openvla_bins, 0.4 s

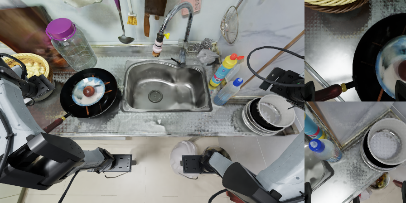R 412 -34 419, 36 -6 93, 79 55 -27, 98. L -464 -34 542, -34 6 94, 71 -63 30, 86. Camera 709, -2 -42 -91

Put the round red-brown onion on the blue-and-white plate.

128 128 128 128 128 128 255 128 128 128 128 128 128 224
